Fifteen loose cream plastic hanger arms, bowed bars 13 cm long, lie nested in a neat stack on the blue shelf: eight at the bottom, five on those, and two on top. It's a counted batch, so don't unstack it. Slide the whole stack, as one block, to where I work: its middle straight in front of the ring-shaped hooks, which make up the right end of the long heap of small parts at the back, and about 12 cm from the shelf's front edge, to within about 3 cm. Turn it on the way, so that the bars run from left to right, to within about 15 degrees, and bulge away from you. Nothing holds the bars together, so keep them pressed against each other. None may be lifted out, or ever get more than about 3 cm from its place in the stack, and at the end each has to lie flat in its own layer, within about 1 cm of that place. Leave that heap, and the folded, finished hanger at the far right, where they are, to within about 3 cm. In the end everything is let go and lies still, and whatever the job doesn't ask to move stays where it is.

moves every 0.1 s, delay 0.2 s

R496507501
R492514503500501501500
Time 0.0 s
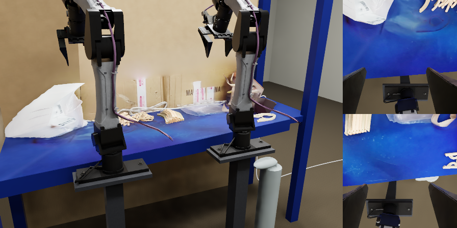C519 R547542561482587545593500537087 L420543513484588545593499536087

R486525504499503502500
R482529503500504503500
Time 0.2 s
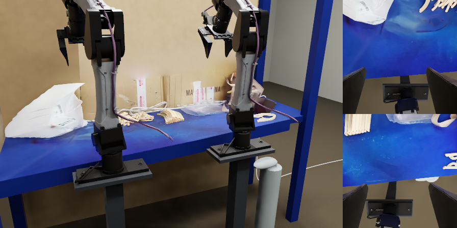C519 R547544561482588544593500537087 L420543513484588545593499536087

R486521500501504502500
R487521499500505502500
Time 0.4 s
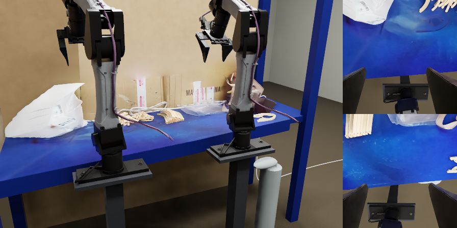C519 R544549563480588544593502538087 L420543513484588545593499536087

R485524502501505502500
R483527502501505503500
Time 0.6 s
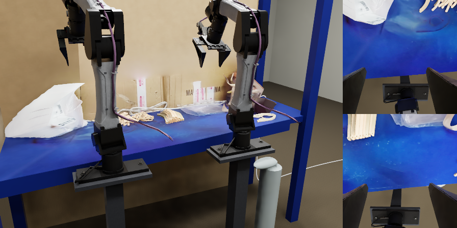C519 R541554564480588543593504537087 L420543513484588545593499536087

R483530502500505503500
R483531502500506503500
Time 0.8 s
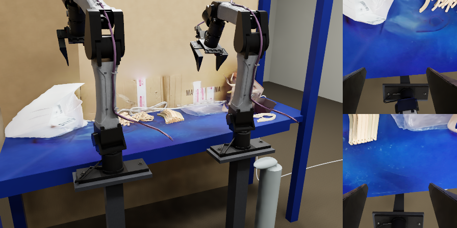C519 R538559565479588544593505535087 L420543513484588545593499536087

R483528501500506502500
R483529501500506503500
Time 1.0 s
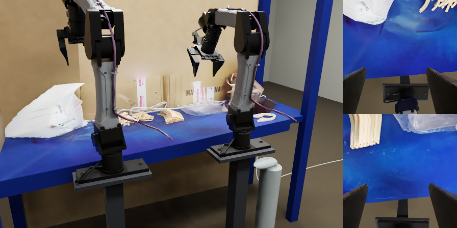C519 R535565566478587543594506534087 L420543513484588545593499536087

R482530504500507503500
R484531503499507503500
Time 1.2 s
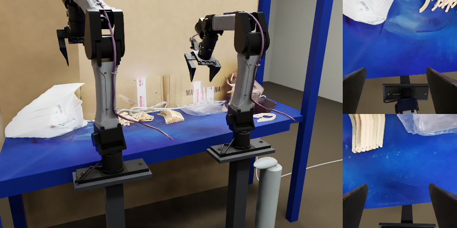C519 R531571567478587544594508533087 L420543513484588545593499536087

R483534503499507502500
R482538504498507502500
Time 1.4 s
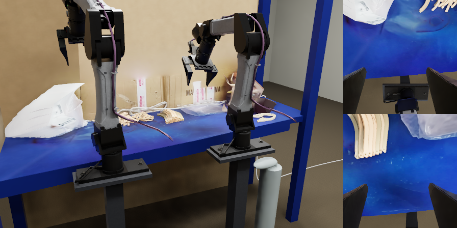C519 R528575568477586545595510531087 L420543513484588545593499536087

R483538503497507502500
R483538504497507503500
